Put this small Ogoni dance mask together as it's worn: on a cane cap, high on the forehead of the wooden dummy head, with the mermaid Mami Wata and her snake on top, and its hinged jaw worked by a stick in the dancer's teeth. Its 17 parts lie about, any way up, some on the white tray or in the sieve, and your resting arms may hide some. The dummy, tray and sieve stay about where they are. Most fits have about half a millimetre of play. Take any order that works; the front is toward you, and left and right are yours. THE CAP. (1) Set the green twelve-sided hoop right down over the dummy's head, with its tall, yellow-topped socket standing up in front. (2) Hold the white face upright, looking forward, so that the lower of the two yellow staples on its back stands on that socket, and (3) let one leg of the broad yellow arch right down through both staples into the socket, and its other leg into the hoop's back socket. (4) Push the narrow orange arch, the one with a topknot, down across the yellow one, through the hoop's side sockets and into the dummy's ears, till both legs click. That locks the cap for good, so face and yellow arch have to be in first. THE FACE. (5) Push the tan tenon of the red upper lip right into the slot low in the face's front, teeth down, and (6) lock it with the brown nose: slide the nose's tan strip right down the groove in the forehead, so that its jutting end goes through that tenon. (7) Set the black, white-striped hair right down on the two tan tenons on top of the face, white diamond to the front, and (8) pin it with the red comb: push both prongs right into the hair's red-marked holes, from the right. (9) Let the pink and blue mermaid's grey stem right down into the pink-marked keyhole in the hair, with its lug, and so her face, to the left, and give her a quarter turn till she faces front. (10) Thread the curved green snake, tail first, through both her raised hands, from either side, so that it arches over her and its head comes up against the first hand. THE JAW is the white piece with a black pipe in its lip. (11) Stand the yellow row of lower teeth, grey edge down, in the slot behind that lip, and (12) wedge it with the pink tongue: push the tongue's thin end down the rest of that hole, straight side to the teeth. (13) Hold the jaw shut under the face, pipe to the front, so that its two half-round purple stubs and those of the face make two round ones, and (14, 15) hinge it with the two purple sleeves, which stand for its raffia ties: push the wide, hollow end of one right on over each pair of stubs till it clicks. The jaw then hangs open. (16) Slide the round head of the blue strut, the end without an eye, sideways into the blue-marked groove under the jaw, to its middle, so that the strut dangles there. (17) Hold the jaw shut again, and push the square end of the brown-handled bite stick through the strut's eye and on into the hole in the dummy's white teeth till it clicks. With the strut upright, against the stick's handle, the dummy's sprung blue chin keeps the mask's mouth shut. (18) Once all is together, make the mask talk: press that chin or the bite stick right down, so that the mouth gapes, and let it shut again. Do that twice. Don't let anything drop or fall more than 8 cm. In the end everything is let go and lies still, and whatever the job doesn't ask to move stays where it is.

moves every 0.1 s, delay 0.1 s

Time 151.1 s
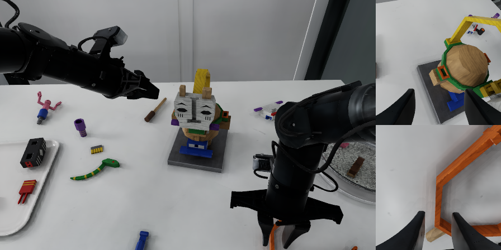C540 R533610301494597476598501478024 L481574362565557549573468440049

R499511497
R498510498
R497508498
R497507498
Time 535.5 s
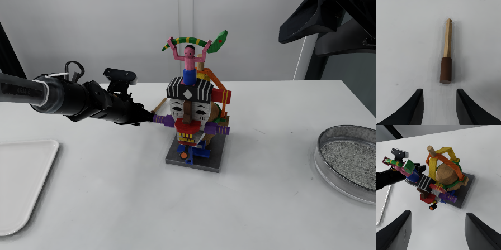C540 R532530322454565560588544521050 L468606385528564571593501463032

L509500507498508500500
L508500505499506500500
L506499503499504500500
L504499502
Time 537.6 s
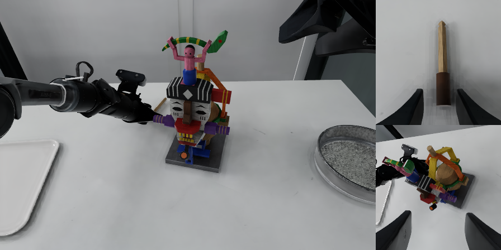C540 R532530322454565560588544521050 L472613393533566568590501456032

L506505504
L506504503
L505503501
L505501500
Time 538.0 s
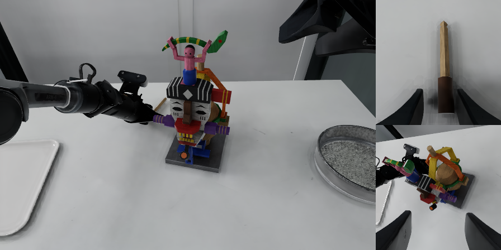C540 R532530322454565560588544521050 L472614395532566568590501456032

L505500499
L505500499
L504500498
L504500498
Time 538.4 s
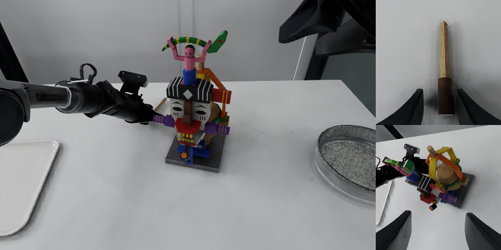C540 R532530322454565560588544521050 L473614395533566568590500456032

L503500499
L502500499
L501500499500500500468
L500500500500500500468
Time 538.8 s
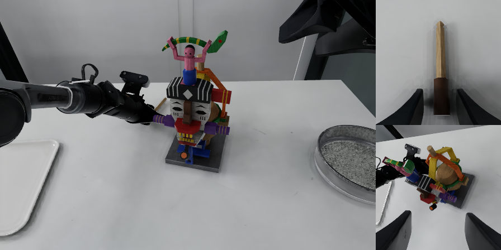C540 R532530322454565560588544521050 L474615395533566568590500456025

L500500500500500500482
L499500500500500500486
L499500500500500500486
L499500500500500500486
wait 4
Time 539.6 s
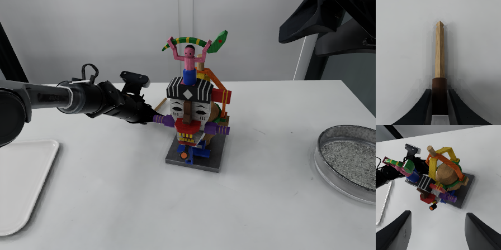C540 R532530322454565560588544521050 L474615395533566568590500456015

R498503499506497495460 L499491498501498499490
R495507497512494491460 L497482497501496498490
R493511496517492487464 L491475488502490495490
R493513496519491485484 L485470482504485493490
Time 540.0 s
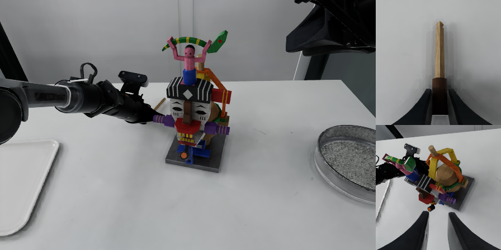C540 R530533321455563563589536529001 L473612393531566568591498459015

R492514496519490486500 L482474473505483491490
R492514497518490487500 L482479469504484490490
R494510497514493490500 L487485475504488492490
R494510498513493490500 L490488473503491492490
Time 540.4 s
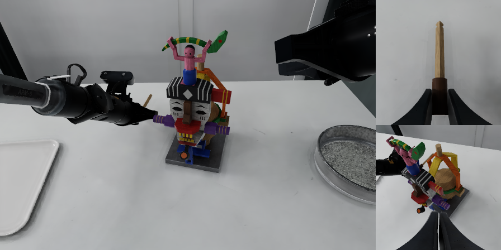C540 R528539319456558568589519542000 L468606384524563574596492475015

R493511498513493490500 L491490469503492491490
R493512498513493491500 L493490469503493491490
R493513498513492490500 L496492466503495491490
R493513498513492490500 L498492464502496490490
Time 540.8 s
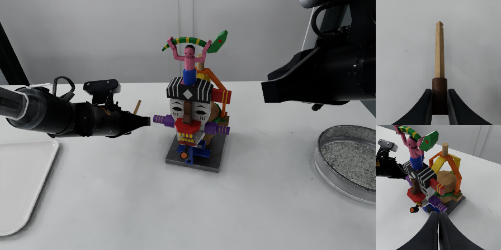C540 R526546319456553572586503551000 L464604371522560577597483486015

R492512498513492490500 L500493464502496490490
R492512498513492490500 L503495463502498490490
R492512498513491490500 L505496462501499490490
R493513498513491491500 L506497461501499489490
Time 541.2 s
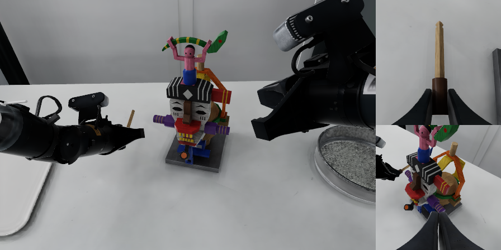C540 R524552318455550574580487558000 L464604358524558577596473490015

R493514499513491490500 L510497461500501489490
R492514500513491490500 L512497460500502488490
R492514500512491490500 L513498461500503489490
R492517501511491489500 L515498461499504489490
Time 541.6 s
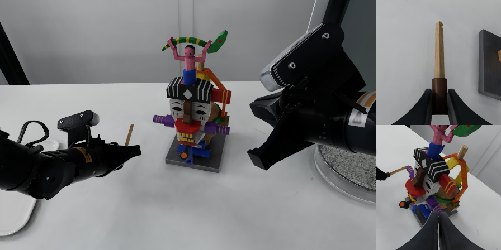C540 R522556318453545576573473562000 L466604346530557576593464491015

R492519501511491489500 L518498461499504489490
R492519502511491489500 L519498461499505489490
R492519502511491489500 L520499461498506489490
R492519502510490488500 L521499461498507489490
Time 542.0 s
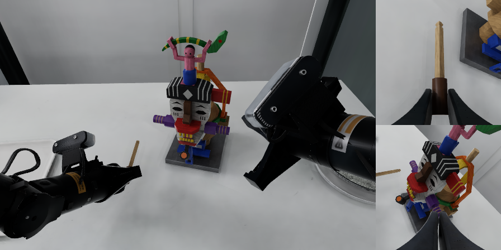C540 R521564319451542576562456565000 L471605330540556573587452488015

R493519502510490488500 L523498462498508490490
R493520502510490488500 L525498462498508490490
R494520503509490489500 L527497463498509490490
R495519504509491489500 L527497464498509490490
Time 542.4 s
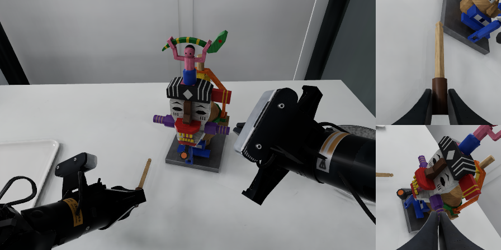C540 R520570320448541575550443565000 L478605319550554568582445484015

R495520504509489488500 L532496470498508488490
R495522505510488486500 L538494475498508485490
R496519504508490489500 L532495483498506487490
R496521504509489488500 L524497500498502490490
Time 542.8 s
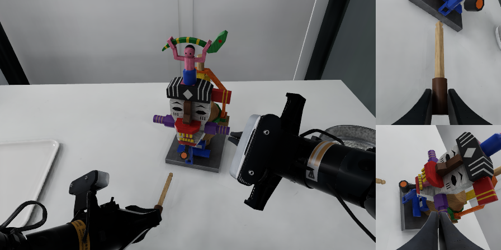C540 R519577323444541573532430564000 L489604309563548561571433479015

R496523506510487486500 L518497515499500493490
R495525507511484484500 L513496515500500495490
R495525507511483484500 L508496509501500496490
R494523507511483485500 L504498503
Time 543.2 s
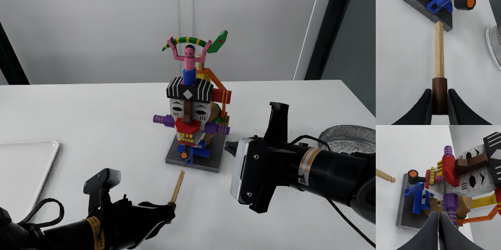C540 R520586326441543568510420559000 L493604312565546561568430480015

R493520509512482486500 L503498502
R493518509513482486500 L503498502
R493517509513481487500 L503498502
R492516508513481487500 L503498502
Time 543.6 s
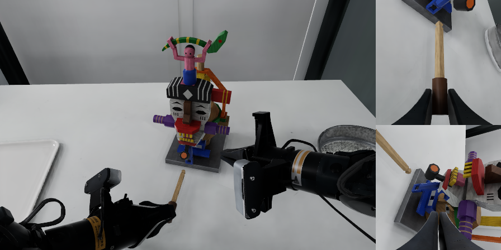C540 R519593330435545561486413548000 L493604312565545561568429480015

R492515508512481488500 L502498501
R491515507512480489500
R491514506513480490500
R490513505513480491500
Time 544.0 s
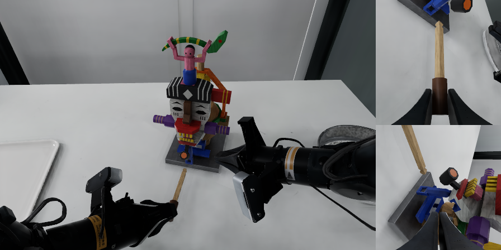C540 R518597334429546554468411533000 L493603312566544561567429479015

R489512504514480492500
R487511504514480493500
R487510504514480493500
R486509504514479494500
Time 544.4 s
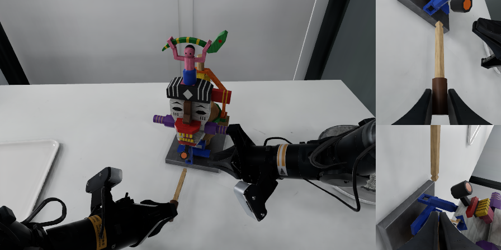C540 R514602338422545543453412508000 L493603312566544561567429479015

R485508504514479495500
R483508504513481497500
R481508503512483498500
R476509504507488500500
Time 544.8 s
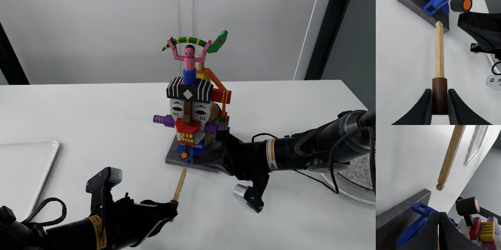C540 R510604342417544534450414487000 L493603312566544561567429479015

R472510505503493500500
R476501499501496501500
R484491495
R492484490
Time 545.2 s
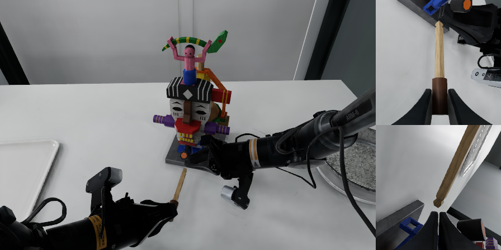C540 R501606342414542528452415478000 L493603312566544561567429479015

R495481488
R496483486
R496488488
R498490491
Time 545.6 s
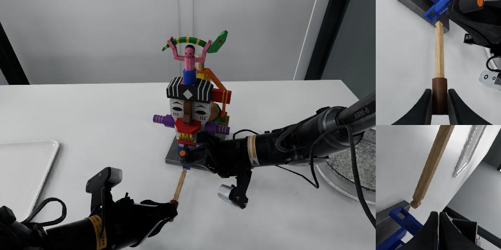C540 R501601340414542528452416476000 L493603312566544561567429479015

R500490492
R500490492
R500490492
R500491492
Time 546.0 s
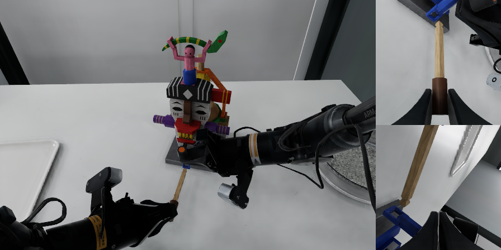C540 R501598339414541529452415477000 L493603312566544561567429479015

R501491492
R500493492
R500496493
R500499494
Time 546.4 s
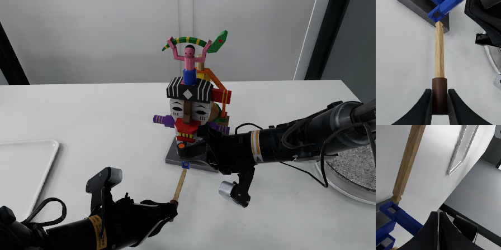C540 R501596338414541530452415477000 L493603312566544561567429479015

R500500494
R500500494
R499500496
R499500497
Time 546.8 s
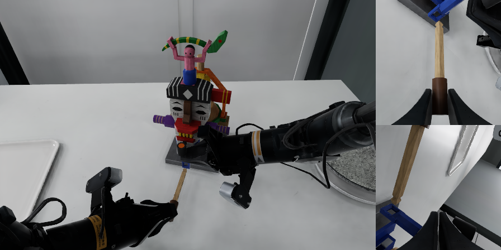C540 R501596337414541529452415478000 L493603312566544561567429479015

hold
hold
hold
hold
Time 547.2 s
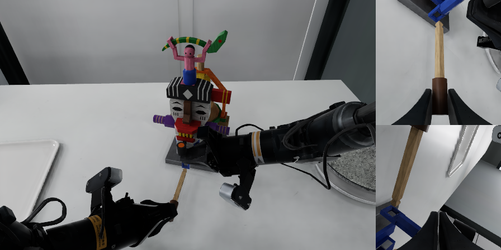C540 R501596336414542529452415478000 L493603312566544561567429479015

hold
R500499500 L500500503
R500498500 L500500506501501501490
R500498499 L500501508
L500502506
L500503504
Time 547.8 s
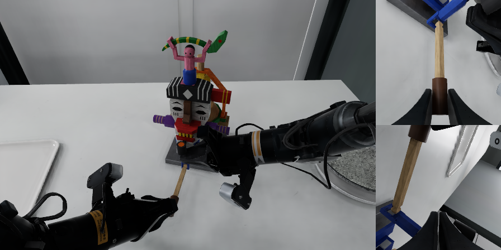C540 R501595336414542529452415478000 L494603314566543561566429478015

L500503501
L499504500
L499504499
L499504499
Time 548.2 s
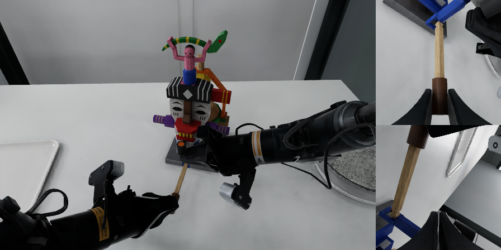C540 R501595336414542529452415478000 L494602315567543561566429477015

L499504500
L499503501
L500502502
L500501502
